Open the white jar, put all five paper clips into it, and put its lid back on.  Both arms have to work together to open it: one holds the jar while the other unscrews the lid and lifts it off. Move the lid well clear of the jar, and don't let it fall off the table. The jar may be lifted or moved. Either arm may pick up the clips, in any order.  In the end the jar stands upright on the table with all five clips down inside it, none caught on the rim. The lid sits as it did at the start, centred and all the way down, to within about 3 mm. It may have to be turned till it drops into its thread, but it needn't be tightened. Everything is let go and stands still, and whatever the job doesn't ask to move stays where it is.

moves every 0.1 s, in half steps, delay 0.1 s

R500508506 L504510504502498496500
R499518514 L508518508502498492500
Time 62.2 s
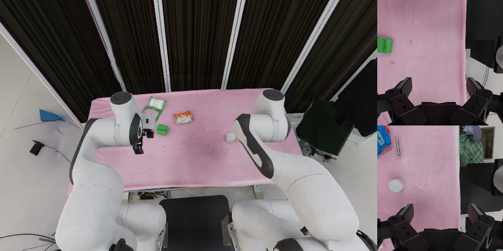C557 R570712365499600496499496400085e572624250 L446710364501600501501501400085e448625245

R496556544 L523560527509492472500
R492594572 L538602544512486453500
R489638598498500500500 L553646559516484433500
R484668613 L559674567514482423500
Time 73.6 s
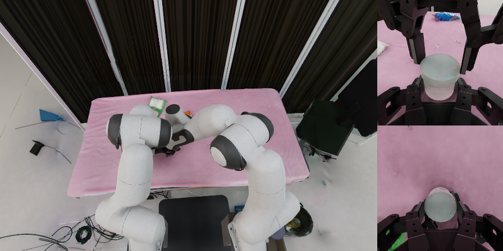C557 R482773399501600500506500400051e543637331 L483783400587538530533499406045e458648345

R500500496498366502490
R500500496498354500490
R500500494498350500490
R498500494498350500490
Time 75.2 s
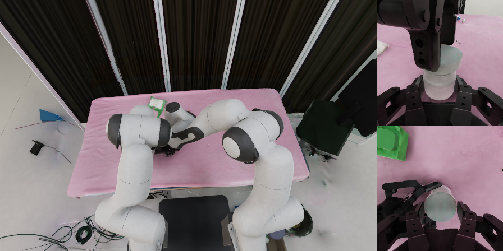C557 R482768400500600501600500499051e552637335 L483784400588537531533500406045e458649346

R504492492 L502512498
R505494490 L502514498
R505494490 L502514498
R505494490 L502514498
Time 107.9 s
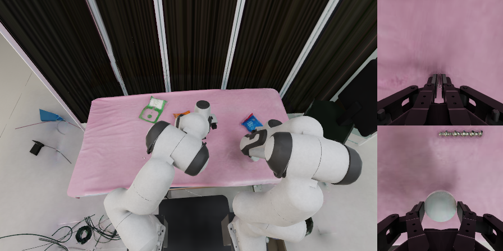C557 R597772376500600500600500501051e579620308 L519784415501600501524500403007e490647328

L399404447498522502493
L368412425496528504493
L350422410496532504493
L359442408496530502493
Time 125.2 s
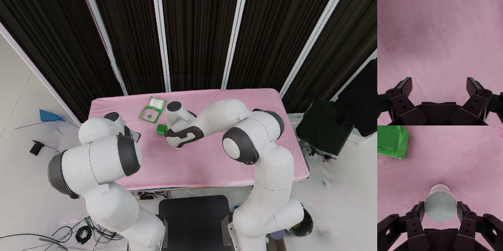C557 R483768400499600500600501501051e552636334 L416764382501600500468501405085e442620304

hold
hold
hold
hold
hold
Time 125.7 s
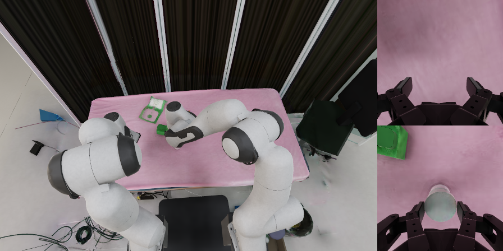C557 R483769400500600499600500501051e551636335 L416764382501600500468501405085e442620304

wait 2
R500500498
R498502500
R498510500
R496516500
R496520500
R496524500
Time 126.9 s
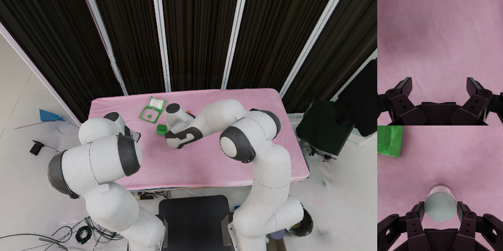C557 R483773399502600498600498501051e550638337 L416764382501600500468501405085e442620304

R492512506
R494512504
R494512504
R494512504
R494512504
R494512504
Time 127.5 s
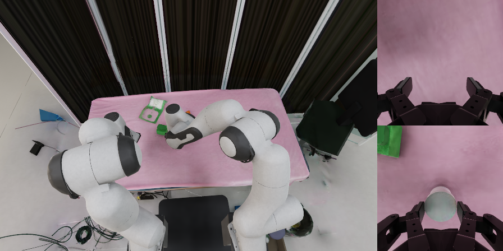C557 R483773399502600499600498501051e550639337 L416764382501600500468501405085e442620304

R496514502
R496514500
R500512498
R500512496
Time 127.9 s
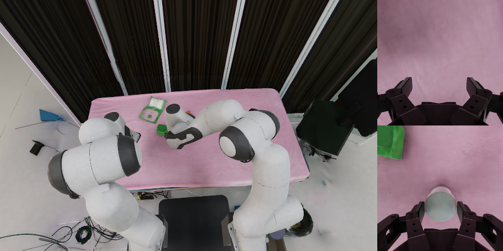C557 R482773400501600500600499501051e550639337 L416764382501600500468501405085e442620304

R500512496
R500512496
R500512496
R500512496
R500512496
R500512498500500500534
R500512498500500500534
R500510498500500500534
R500504496500500502528
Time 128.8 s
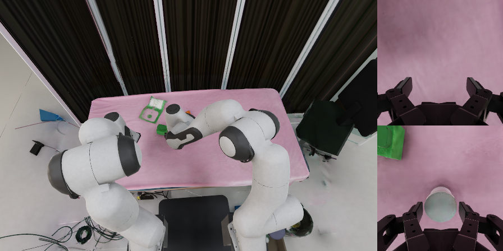C557 R482774400501600500600499501064e550639337 L416764382501600500468501405085e442620304

R498478498500500502515
R498452500
R500422500
R502400496
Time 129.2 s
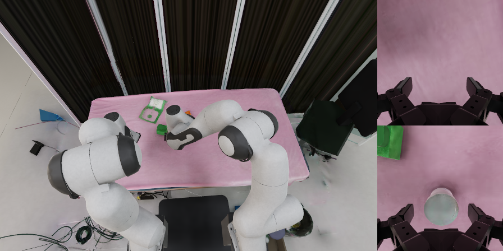C557 R482775401500600500600500501085e549640338 L416764382501600500468501405085e442620304

R505388488
R509384484
R513400481
R515418481494498498500
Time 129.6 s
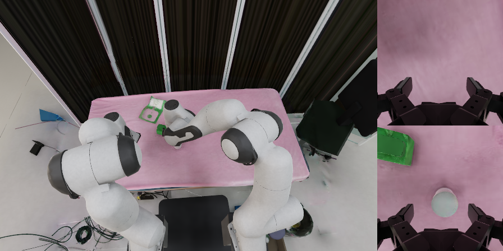C557 R480764402500600502600500500085e551636334 L416764382501600500468501405085e442620304

R517442479494498500500
R515458479492498500500
R513468479492496500500
R513474477492496500500
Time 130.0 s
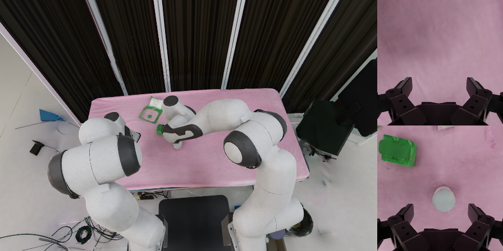C557 R481758403500600503600500499085e552633330 L416764382501600500468501405085e442620304

R511474479492496500500
R511472479494496500500
R511472479494498500500
R511472479494498500500
R511472479494498500500
R511472479494498500500
R511472479494498500500
R511474483494496500500
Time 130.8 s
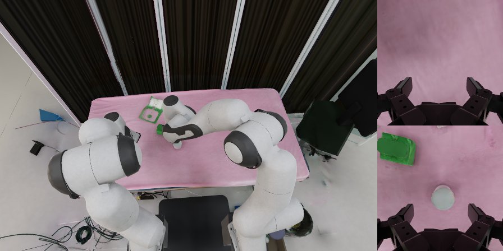C557 R481758402500600501600500500085e552633330 L416764382501600500468501405085e442620304

R511480487
R509490490
R507500490
R507504490
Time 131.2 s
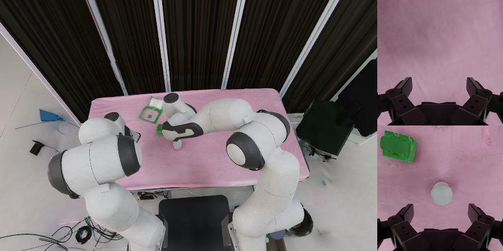C557 R482754401501600500600499501085e553631328 L416764382501600500468501405085e442620304

R506506492
R504504492
R504502494
R504502494
R504502494
R504502494
R504502494
R504502494
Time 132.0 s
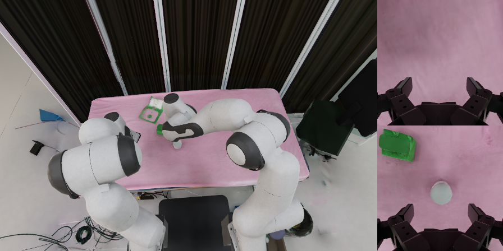C557 R482755400501600499600499501085e553631328 L416764382501600500468501405085e442620304

R502500496
hold
hold
hold
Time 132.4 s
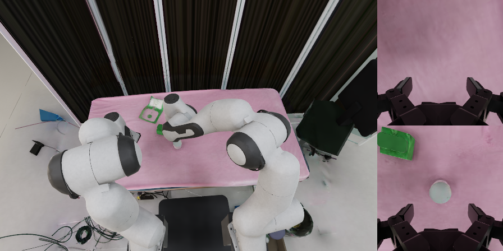C557 R482755400501600499600499501085e553631328 L416764382501600500468501405085e442620304

hold
hold
hold
hold
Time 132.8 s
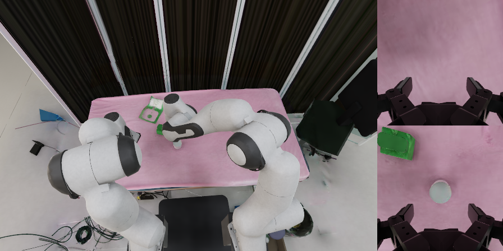C557 R482755400501600499600499501085e553631328 L416764382501600500468501405085e442620304

hold
hold
hold
hold
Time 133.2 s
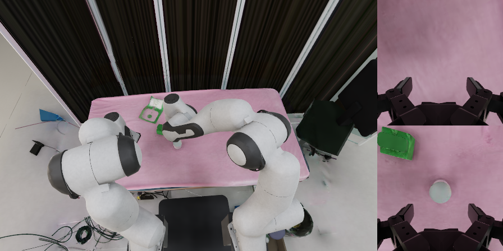C557 R482755400501600499600499501085e553631328 L416764382501600500468501405085e442620304

hold
hold
hold
hold
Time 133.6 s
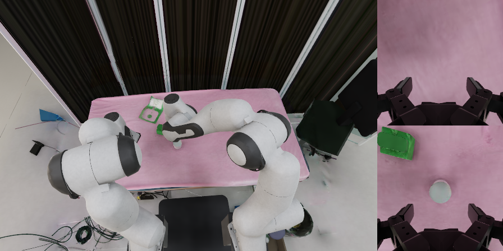C557 R482755400501600499600499501085e553631328 L416764382501600500468501405085e442620304

done
